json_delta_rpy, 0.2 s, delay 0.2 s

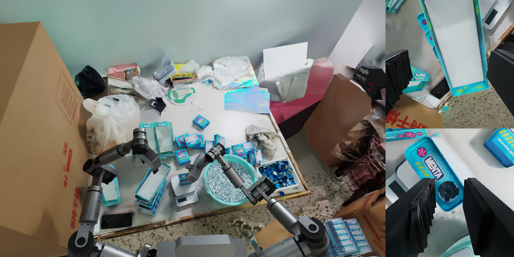R 438 23 157, 15 31 -94, 91 -42 0, 25. L 405 223 339, 0 0 -100, -71 -71 0, 72. Camera -106 41 1398, 57 -3 -82, -3 -100 1

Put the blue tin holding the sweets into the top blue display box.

{"right": {"position": {"x": 0.2, "y": -20.7, "z": 17.2}, "rotation": {"roll": 0.0, "pitch": 0.0, "yaw": -0.2}, "grip": 0.34}}
